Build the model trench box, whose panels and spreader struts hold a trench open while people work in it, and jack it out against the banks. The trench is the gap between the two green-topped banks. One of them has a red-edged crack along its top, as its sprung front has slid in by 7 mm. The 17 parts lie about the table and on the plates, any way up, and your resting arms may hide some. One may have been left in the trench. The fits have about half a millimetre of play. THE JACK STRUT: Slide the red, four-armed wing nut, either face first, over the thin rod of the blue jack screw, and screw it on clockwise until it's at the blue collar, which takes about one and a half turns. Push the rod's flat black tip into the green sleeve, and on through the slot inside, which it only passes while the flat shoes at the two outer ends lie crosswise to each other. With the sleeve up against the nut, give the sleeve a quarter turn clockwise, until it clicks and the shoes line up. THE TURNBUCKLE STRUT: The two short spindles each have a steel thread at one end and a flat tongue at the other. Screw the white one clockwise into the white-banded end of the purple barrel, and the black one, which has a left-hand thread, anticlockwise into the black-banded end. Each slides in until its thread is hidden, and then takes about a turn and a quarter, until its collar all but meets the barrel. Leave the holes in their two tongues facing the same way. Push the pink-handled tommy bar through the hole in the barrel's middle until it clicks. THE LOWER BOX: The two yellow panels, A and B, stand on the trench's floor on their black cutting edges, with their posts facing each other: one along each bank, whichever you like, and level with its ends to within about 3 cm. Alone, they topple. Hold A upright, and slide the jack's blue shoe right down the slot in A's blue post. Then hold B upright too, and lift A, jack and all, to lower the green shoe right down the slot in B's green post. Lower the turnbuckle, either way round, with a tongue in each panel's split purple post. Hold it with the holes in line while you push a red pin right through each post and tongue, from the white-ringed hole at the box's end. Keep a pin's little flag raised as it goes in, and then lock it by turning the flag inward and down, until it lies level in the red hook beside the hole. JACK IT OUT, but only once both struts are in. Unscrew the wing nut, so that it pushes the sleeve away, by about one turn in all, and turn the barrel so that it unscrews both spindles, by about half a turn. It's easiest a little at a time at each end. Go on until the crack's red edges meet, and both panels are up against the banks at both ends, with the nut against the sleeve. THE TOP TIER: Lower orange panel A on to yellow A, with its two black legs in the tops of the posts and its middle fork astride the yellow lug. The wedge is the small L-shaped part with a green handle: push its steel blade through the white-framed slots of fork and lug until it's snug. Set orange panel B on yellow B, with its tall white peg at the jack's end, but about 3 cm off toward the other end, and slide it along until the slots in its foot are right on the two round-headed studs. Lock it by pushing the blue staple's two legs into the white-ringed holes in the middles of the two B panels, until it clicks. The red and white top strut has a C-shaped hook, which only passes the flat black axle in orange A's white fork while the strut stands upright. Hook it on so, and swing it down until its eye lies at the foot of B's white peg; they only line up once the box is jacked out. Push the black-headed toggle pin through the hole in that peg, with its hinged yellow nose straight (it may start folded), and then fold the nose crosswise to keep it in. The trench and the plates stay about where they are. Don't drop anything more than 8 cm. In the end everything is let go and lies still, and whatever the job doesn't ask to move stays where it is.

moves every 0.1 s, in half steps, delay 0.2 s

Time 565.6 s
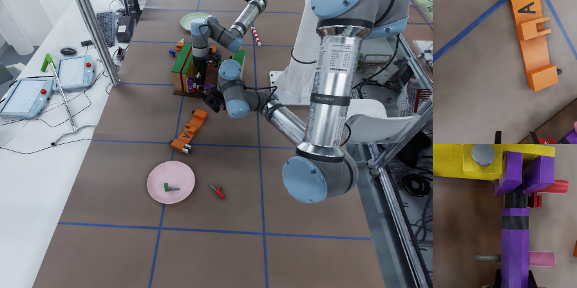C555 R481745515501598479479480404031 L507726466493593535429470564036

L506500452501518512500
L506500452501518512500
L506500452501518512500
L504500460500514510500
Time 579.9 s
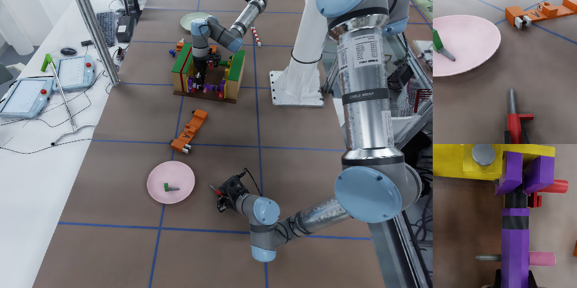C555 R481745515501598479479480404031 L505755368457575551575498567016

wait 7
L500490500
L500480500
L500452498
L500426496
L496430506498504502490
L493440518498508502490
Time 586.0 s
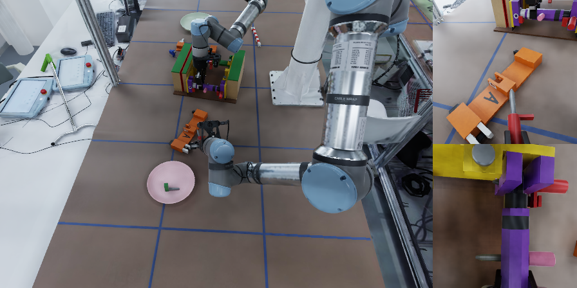C555 R481745515501598479479480404031 L483739425472571564596515525016

L482502547500508504490
L482502547500508504490
L484502539500508502490
L484502539500508502490
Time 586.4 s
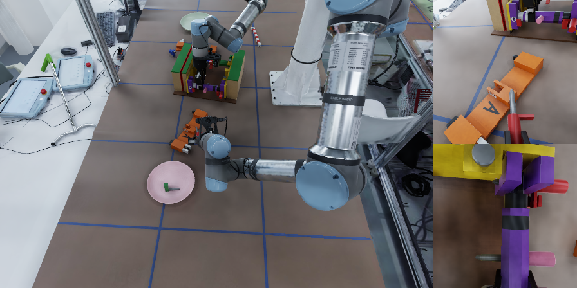C555 R481745515501598479479480404031 L481739430473571565596517522016

L484502539500508502490
L484502541500508504490
L482502543500508504490
L482504545500508504490
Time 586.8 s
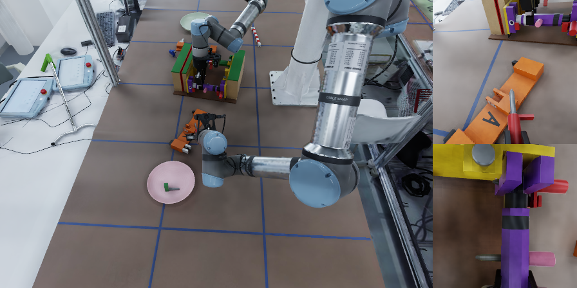C555 R481745515501598479479480404031 L479739435474571566597518519016

L482504545500508504490
L482504547500508504490
L486502539500506502490
L486502539500506502490
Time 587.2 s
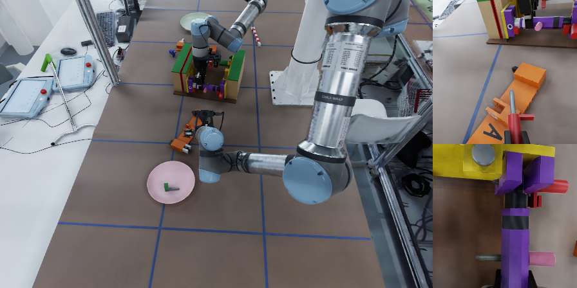C555 R481745515501598479479480404031 L477739440475570566597520516016

L486502539500506502490
L484504541500508504490
L484504545500508504490
L484504545498508504490
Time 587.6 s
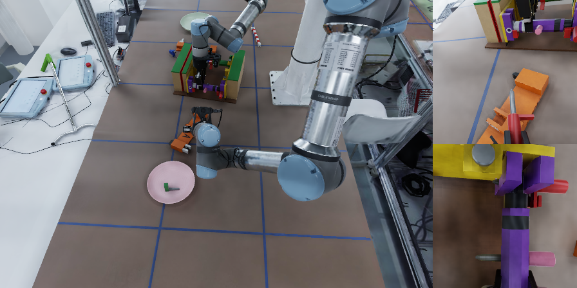C555 R481745515501598479479480404031 L476740445476570567597521513016

L482504547498508504490
L482504547500508504490
L486502539500508504490
L486502539500508504490
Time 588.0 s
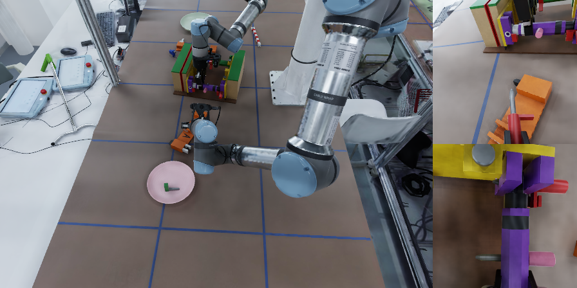C555 R481745515501598479479480404031 L474740451477570568597523510016

L486502539500508504490
L486502543500508504490
L484504545500508504490
L484504547500508504490
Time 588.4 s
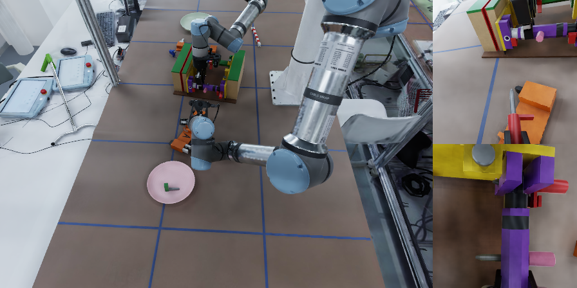C555 R481745515501598479479480404031 L472740455478569569597524507016

L484504547500510504490
L484504547500510504490
L488502539500508502490
L488502539500508504490
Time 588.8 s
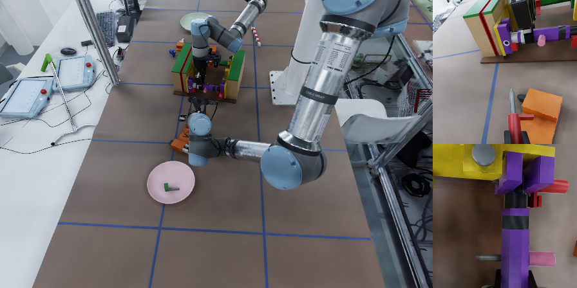C555 R481745515501598479479480404031 L470741461479569570597526503016

L488502541500508504490
L486504543500508504490
L484504547500508504490
L484504547500510504490
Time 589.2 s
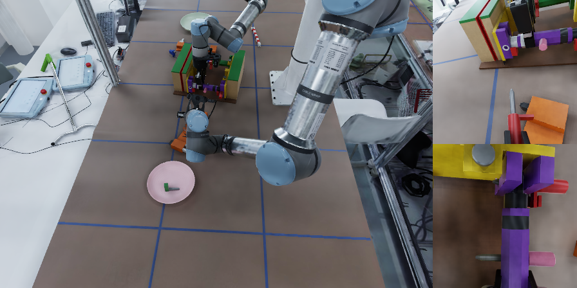C555 R481745515501598479479480404031 L469741466481568570596527500016

L484504549500510504490
L484502549500510504490
L488502541500508504490
L488500541502508504490
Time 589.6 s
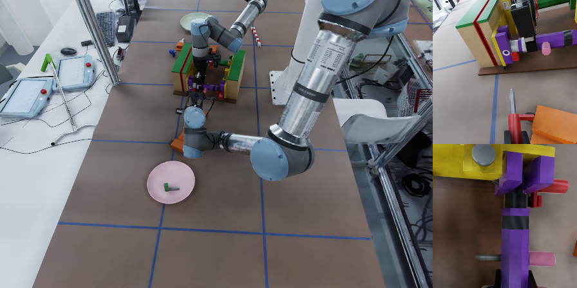C555 R481745515501598479479480404031 L467741471482568571596529496016

L490500541502508506490
L488500543502510506490
L488502545502510506490
L488502545500510506490
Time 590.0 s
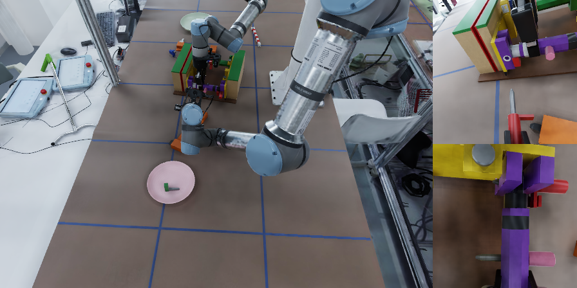C555 R481745515501598479479480404031 L465741476483567572595531493016

L490502543500510504490
L490500541500510504490
L492500536500508504490
L491500532500508504490
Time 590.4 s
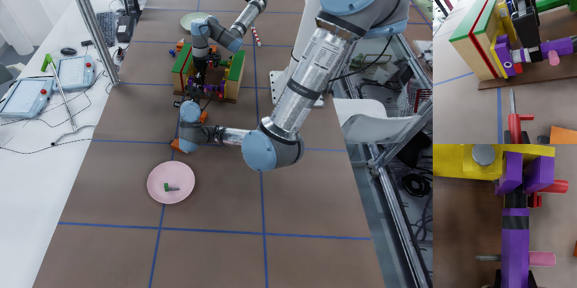C555 R481745515501598479479480404031 L464742481485567573594533490016

L495500524500506504490
L495500522502506504490
L497500520
L497500520
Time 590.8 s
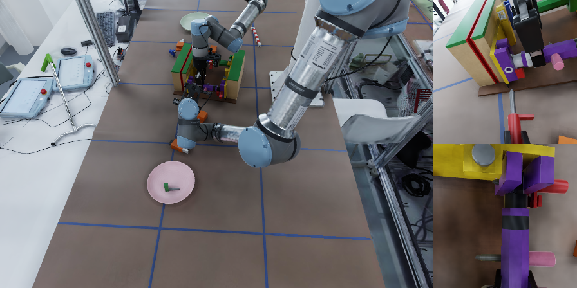C555 R481745515501598479479480404031 L463742485486567573593534487016

L497500520500504502490
L497500520500506502490
L497500518
L497500516
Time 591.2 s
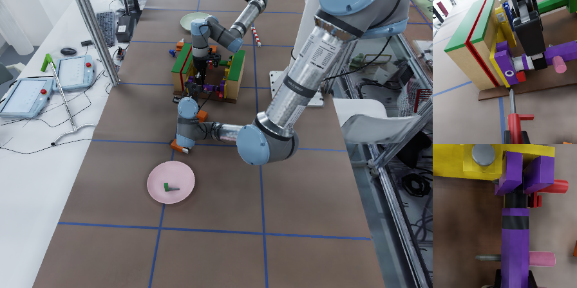C555 R481745515501598479479480404031 L463742487486566574592535485016

L497500514500504502490
L497500514
L497500512
L497500512502504502490
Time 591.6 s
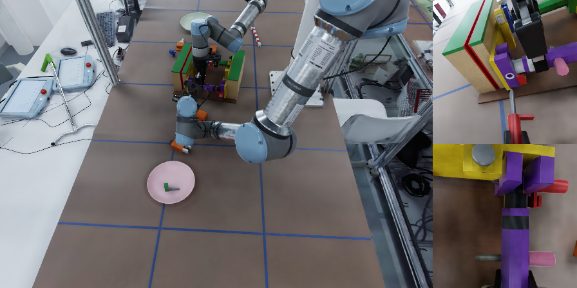C555 R481745515501598479479480404031 L462742489487566574592536484016

L498500510
L498498510
L498498510
L498498510500502502490
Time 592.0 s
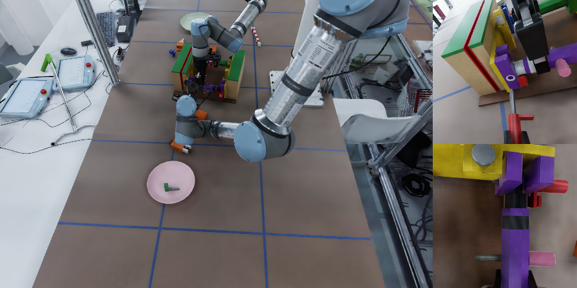C555 R481745515501598479479480404031 L462742490488566574591537483016

L498500510
L498500510
L498500510500502502490
L496500510
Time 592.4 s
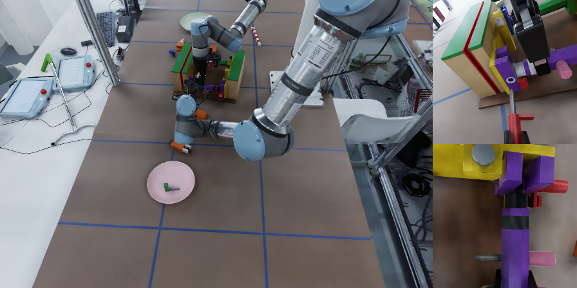C555 R481745515501598479479480404031 L462742491488565575591537482016

L496500508
L496500506
L498500506
hold
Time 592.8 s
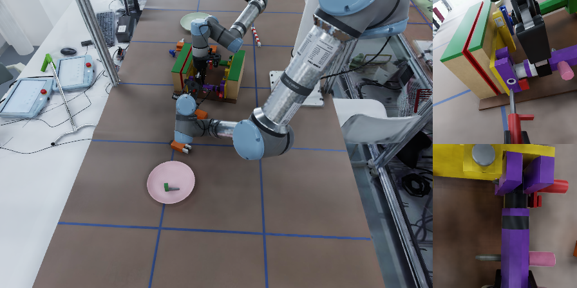C555 R481745515501598479479480404031 L462742492488565575591538482016

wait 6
L500500500500502500490
L500500502
L500500504502504500490
L500500506
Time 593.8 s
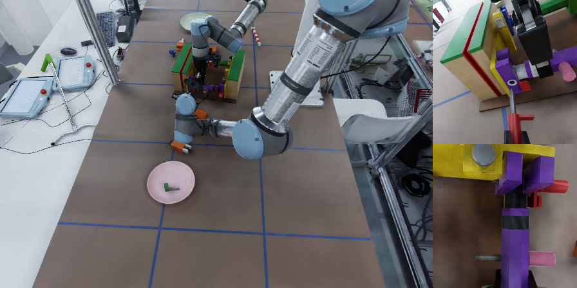C555 R481745515501598479479480404031 L462742493488565575591538481016

L500498506
L500498506502504500490
R502500500 L500498506
L500498506
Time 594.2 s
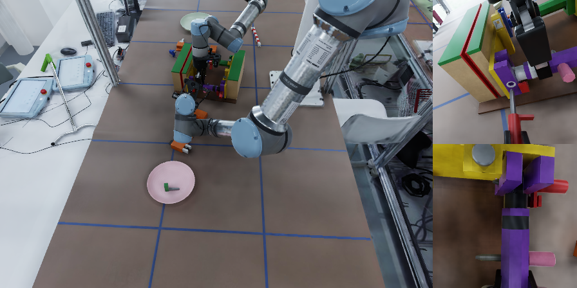C555 R481745515501598479479480404031 L462742494489565576590538480016

L500498506
L498498506
L498498506
L500500504
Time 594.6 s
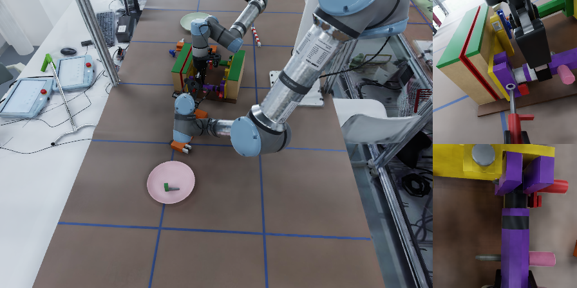C555 R481745515501598479479480404031 L462742495490564576590538479016

L500500506
L500502506
L502502508
L502502508
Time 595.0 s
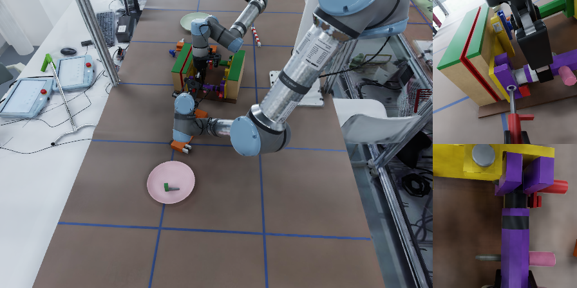C555 R481745515501598479479480404031 L462742496490564576590538479016

L502502508
L502500508
L500500506
L500498508
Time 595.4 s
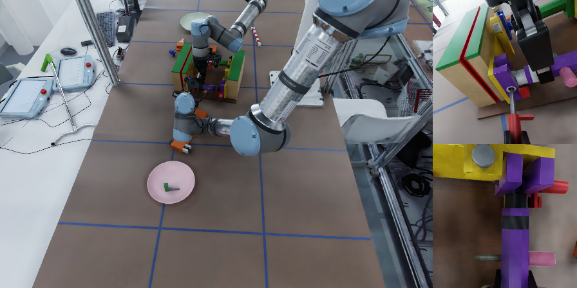C555 R481745515501598479479480404031 L462742496490564576590538479016

L500498508
L502498508
L502498506
L502498508
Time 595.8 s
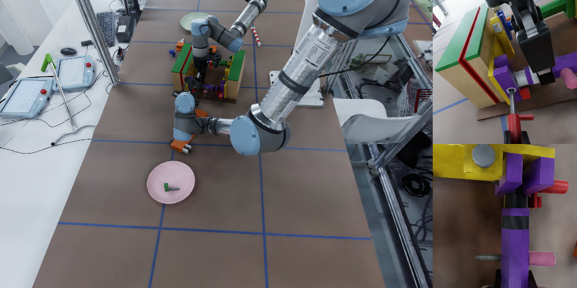C555 R481745515501598479479480404031 L462742497490564576590538479016

L502500508
L500500508
L502500510
L502500510
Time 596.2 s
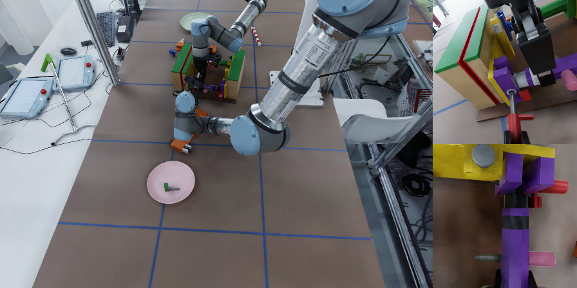C555 R481745515501598479479480404031 L462742498490564576590538479016

L502500508
L502500508
L502500508
L502500508
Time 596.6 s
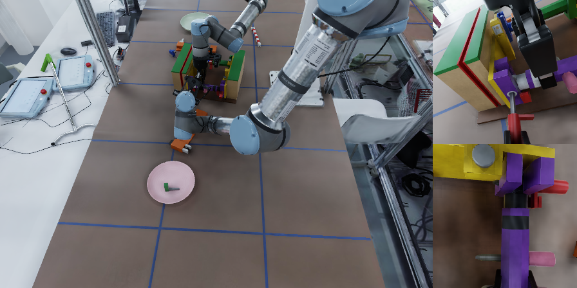C555 R481745515501598479479480404031 L463742499490564576590538479016

L502500508
L502500508
L502500508
L502500508
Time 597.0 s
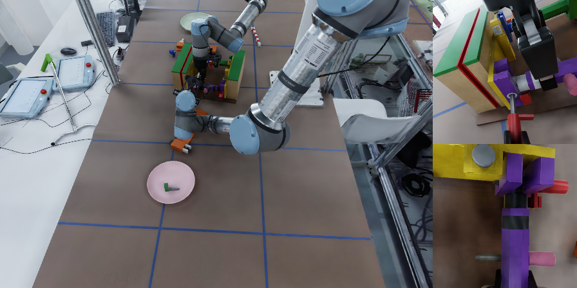C555 R481745515501598479479480404031 L463742499490564576590538479016

L502500508
L500500506
L500500504
L500500504
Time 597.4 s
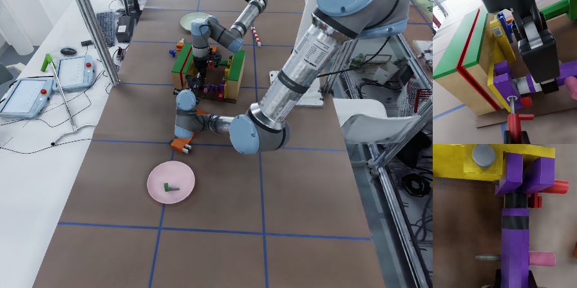C555 R481745515501598479479480404031 L463742501490564576590538479016

L500500504
L500500504
L500500504
L500500504
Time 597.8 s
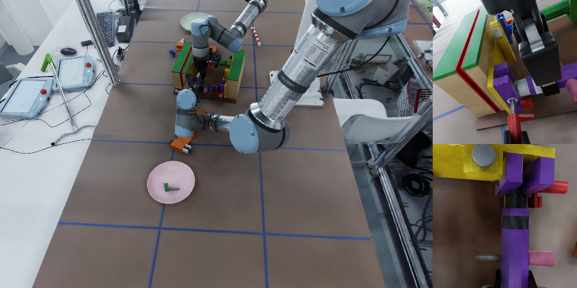C555 R481745515501598479479480404031 L463742502490564576590538479016

L500500504
L500500504
hold
L500500502
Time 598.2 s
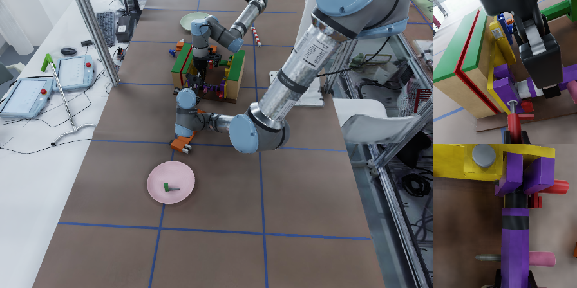C555 R481745515501598479479480404031 L463742503490564576590538479016

L500500502
L500500504
L502500504
hold
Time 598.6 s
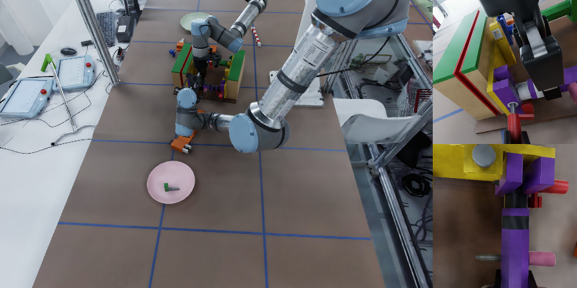C555 R481745515501598479479480404031 L464742503490564576590538479016

hold
hold
hold
hold
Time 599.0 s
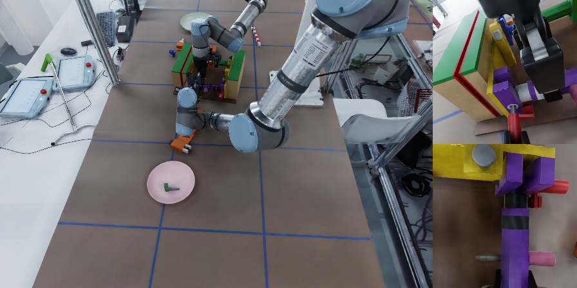C555 R481745515501598479479480404031 L464742504490564576590538479016

hold
L498500496497500484490
L498500496493500468490
L498500496490500452490
L496500496487500443490
L496500496485500437490
L496498496485500435490
L498498496488500451514
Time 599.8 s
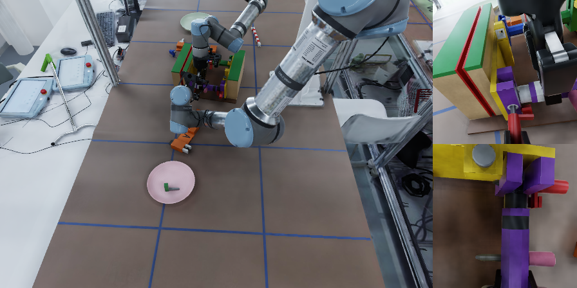C555 R481745515501598479479480404031 L464742504499567574594525478016

L498498496492500466512
L498496496495500480512
L498498498498500490512
L498498498500500496512
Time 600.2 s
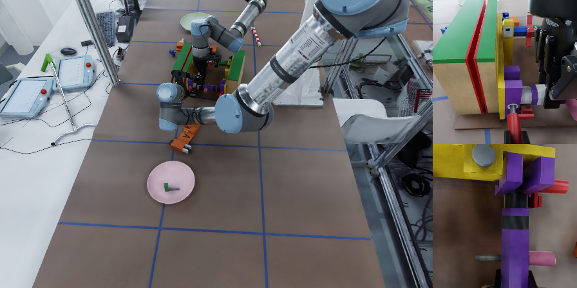C555 R481745515501598479479480404031 L464742504517569570597499477016

L494496500
L496498500
L496498500
hold
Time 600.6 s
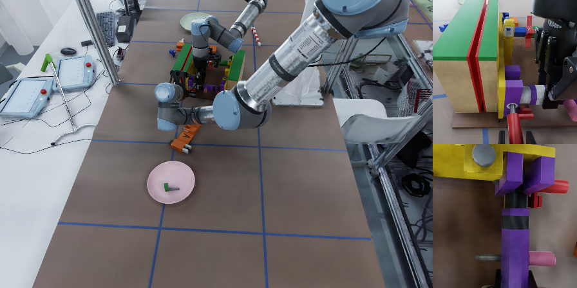C555 R481745515501598479479480404031 L464742504519569570597496477028

hold
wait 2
L500500500503500514500
L502500500505500530500
L502502498508500542500
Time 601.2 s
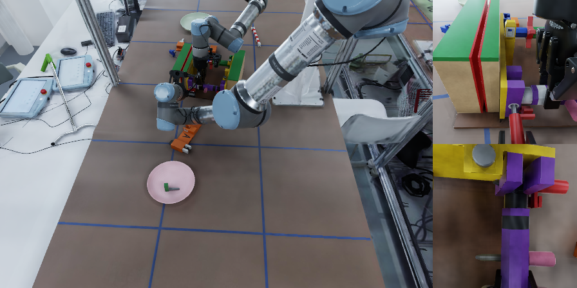C555 R481745515501598479479480404031 L463742504519569570597497477028

L508504500510500552500
L508504500511500556500
L508502500513500557500
L506502498513500559500
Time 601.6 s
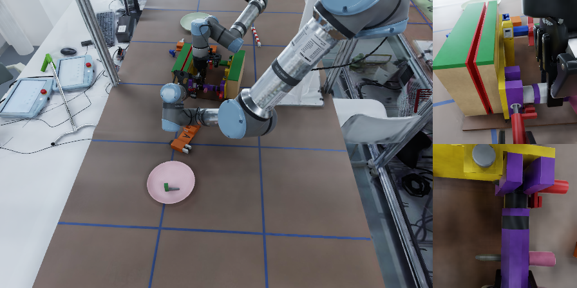C555 R481745515501598479479480404031 L463741504508568572597513478028

L506502498513500559500
L506502500513500559500
L508502500513500559500
L508502500513500559500
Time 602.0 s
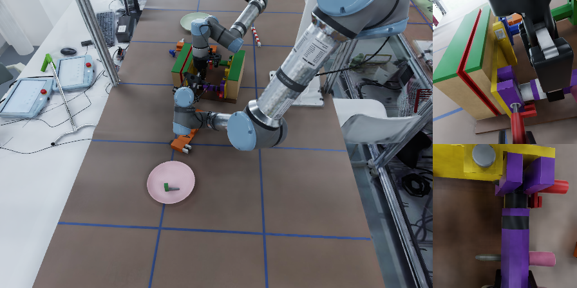C555 R481745515501598479479480404031 L463742504491564576590537479028

L508502500513500559500
L506502500508500546500
L506502500505500530500
L506502500503500516472
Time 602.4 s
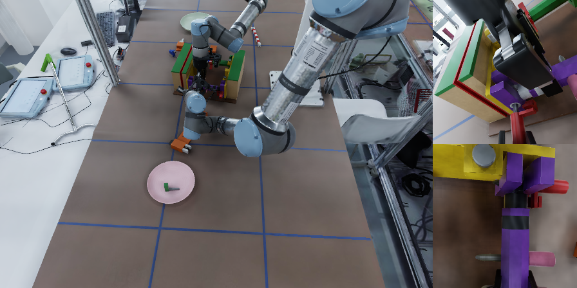C555 R481745515501598479479480404031 L463742504477557579580557481028

L506502500500500508472
L506504500500500504472
L506504500
L506504500500500500480
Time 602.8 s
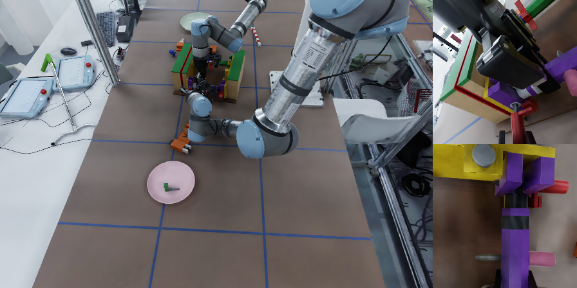C555 R481745515501598479479480404031 L463741504470552580572567483028

L504504500500500500484
L504502502500502498484
L502502502500502498484
hold
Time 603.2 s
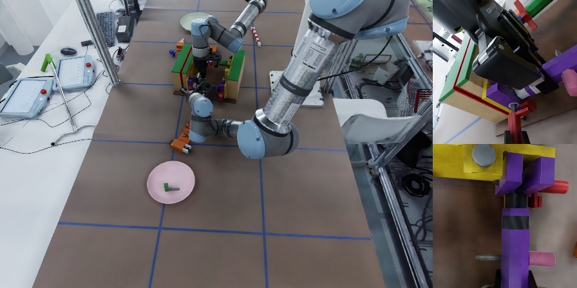C555 R481745515501598479479480404031 L464742504469551580571568483016

hold
hold
hold
L498500500497500484490
L498498500495500470490
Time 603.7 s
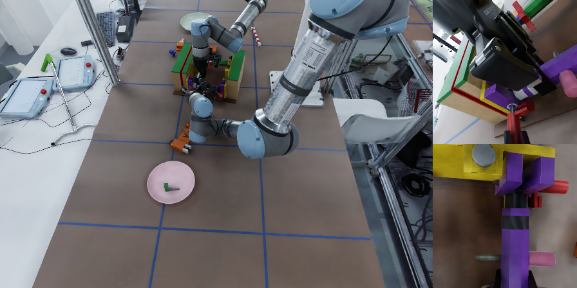C555 R481745515501598479479480404031 L464742504470552580571568483016

L496498500490500456490
L496498498488500449490
L496498498487500443490
L496498498487500441490
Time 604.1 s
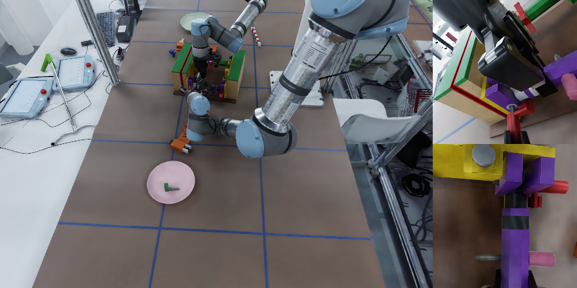C555 R481745515501598479479480404031 L464742504474554580576563482016

L496500498487498439490
L496500498485498439490
L496500498485498439490
L496500496485500439490
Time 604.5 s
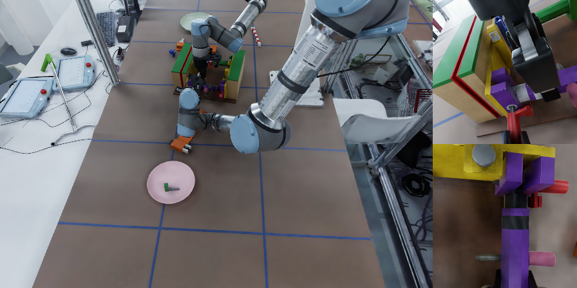C555 R481745515501598479479480404031 L464742504488563577588542479016

L496500496485500439490
L496498496485500437490
L496498496490500452490
L496498496492498466490
